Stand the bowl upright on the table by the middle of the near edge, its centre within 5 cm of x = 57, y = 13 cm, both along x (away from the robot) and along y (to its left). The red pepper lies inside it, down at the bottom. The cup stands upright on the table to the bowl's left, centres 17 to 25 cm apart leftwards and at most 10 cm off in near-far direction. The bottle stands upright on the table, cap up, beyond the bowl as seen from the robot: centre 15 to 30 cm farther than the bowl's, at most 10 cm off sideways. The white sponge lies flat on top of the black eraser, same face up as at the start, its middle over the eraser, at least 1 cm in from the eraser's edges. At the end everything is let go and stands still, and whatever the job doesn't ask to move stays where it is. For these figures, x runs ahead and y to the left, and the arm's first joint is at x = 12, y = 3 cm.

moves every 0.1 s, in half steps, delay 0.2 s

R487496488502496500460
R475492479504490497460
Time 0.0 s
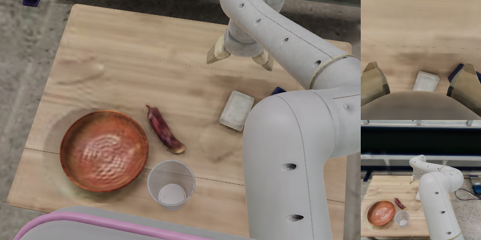C566 R538754401499600503599501486148e547645313

R448480454509480494460
R426472436513474493460
R400462418513466491460
R395458415514464489462
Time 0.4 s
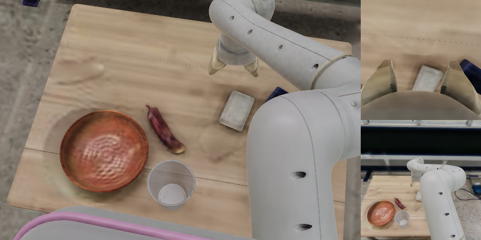C566 R529753392503600508600498497088e546635307

R388460411514462489477
R389462408514460487490
R389466406513460485500
R385470407513460485500
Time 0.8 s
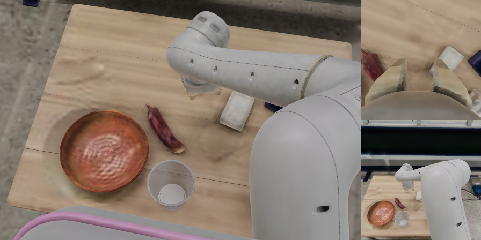C566 R513747377508598518598489518051e542621299

R383474406511460483500
R385478405511460482500
R385484405512460481500
R384490403510462480500
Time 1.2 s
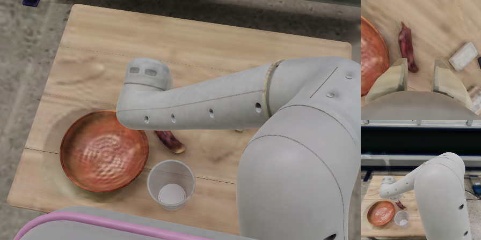C566 R492743358513595528588475541050e533611293

R382496402510462478500
R380500402510460478500
R382508400508460478500
R384512401507462476500
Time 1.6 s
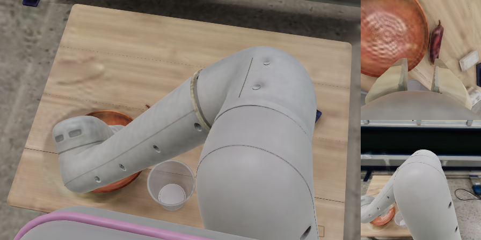C566 R468741337520589541568457560050e514609294

R391518406505466476500
R396520413504468479500
R419526433504474481500
R434530448503478483500
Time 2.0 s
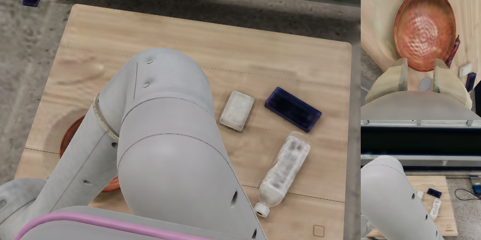C566 R451743322524584549548446569050e494612297

R467532478500488490500
R490530502e482532520
R504518511e504522518
R507510503
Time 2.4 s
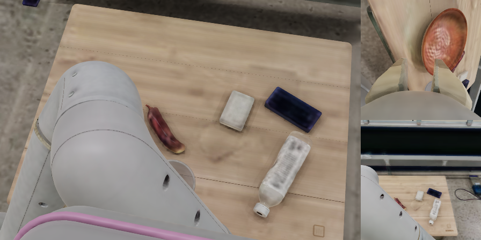C566 R440748315525581554534441573050e477618299

hold
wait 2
R504516511
R509532523
R517544531
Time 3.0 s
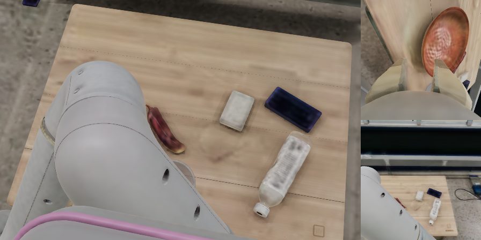C566 R441750316525581553534441573050e477621301

R519548535
R518540527
R514532520e504528522
R506516511500500500460e507518515
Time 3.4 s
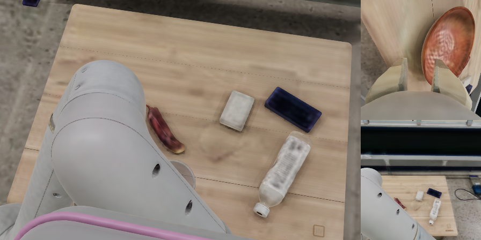C566 R443758321525581553534441573050e477625304

R507508503500500500460
R502500500500500500463
R502500498500500500482
R502500498500500500492
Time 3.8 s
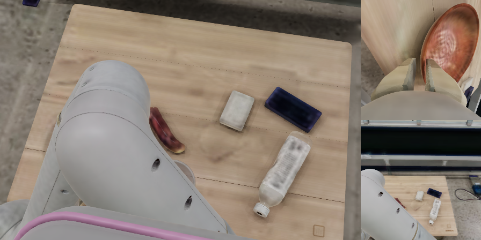C566 R444761323525581554534441573013e477628307

R500500498500500500492
R500500498500500500492
R500488498
R500474498
R498454502
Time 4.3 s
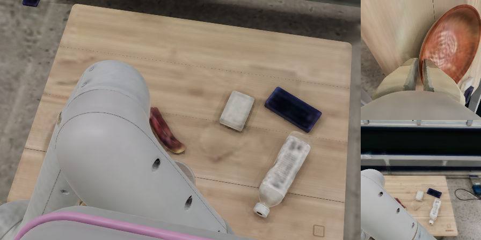C566 R444761323525581554534441573009e478628306

R499440506
R501448506
R501462506
R501480504
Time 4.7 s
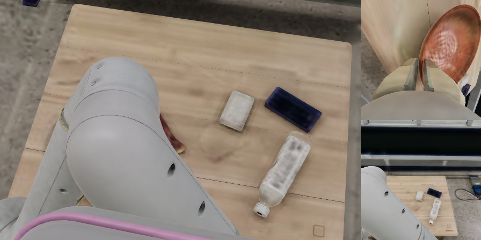C566 R444754322525581553534442574009e481623304

R501488504
R501492504
R501492504
R501494504
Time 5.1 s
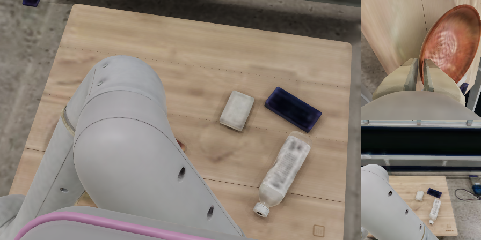C566 R444751323525581553534441574009e483621303

R501494504
R501494504
R501494504
R501494504
R500496502
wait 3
R494498522
R490498543
R481500588
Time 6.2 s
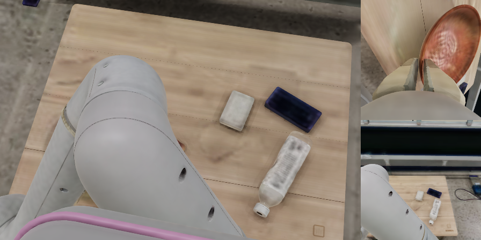C566 R444750324525581554533441574009e484621303

R475502617
R471506637
R472512641
R475522626
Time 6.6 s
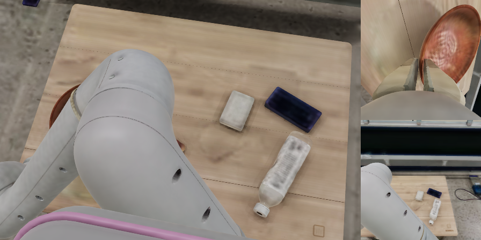C566 R439749341524581554533441574009e484623305

R477530607
R485542564
R489546535e487546525
R496542511e494540520
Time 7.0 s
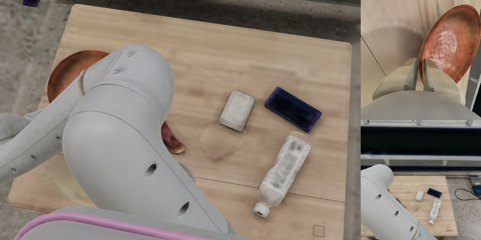C566 R434753364525581554534441573009e481630310

R501534504
R502518502
R498506502
R496500503
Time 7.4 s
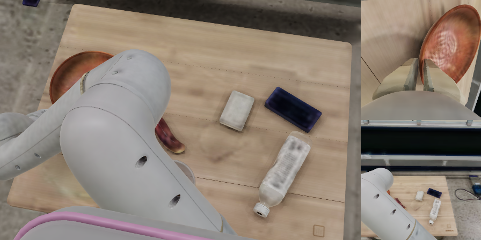C566 R434760366525581553534441573009e480636313

R496500503
hold
hold
hold
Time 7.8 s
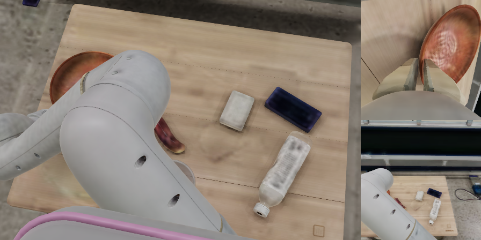C566 R433760367525581554534441573009e479636314

hold
R500500502500500500540
R500500502500500500540
R502502498498500500533
R503504495498500500513
R503504495
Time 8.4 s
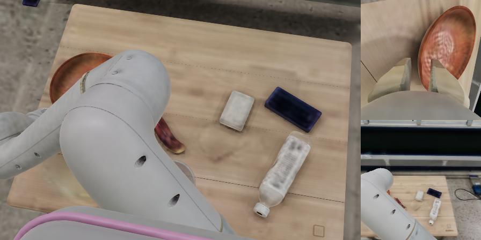C566 R433760367525580554534441573041e479636314

R501506496
R501506494
R501506494
R497490484
R492474473
R493456456496502501500
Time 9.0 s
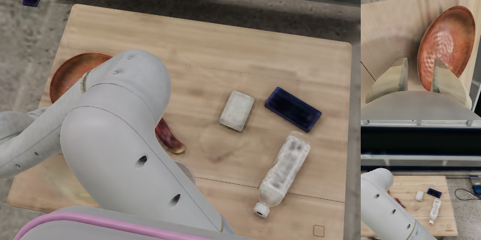C566 R433759368525580554534441573049e480635313

R497448444495504503500
R529440425490510510500
R563436410487516515500
R590436410483522518500
